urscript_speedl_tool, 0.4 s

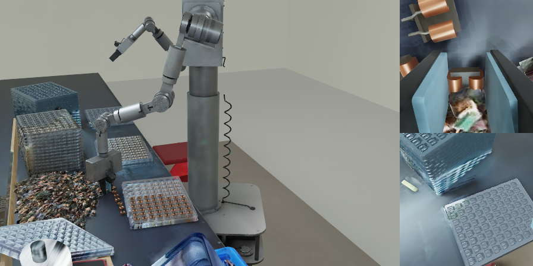R -479 481 2572, -72 69 6, 6 -3 100, 82. L -385 868 1703, 1 100 0, -62 0 -79, 20. Base. Camera 885, 0 34 94, 100 0 0

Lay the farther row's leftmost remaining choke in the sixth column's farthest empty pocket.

speedl(in_tool([0.000, 0.000, 0.000, 0.00, 0.00, 0.00]), a=5) # right
rq_move(0) # right
speedl(in_tool([-0.004, 0.002, -0.002, 0.00, -0.01, 0.00]), a=5) # left
rq_move(209) # left
set_base([0.000, 0.000, 0.000])
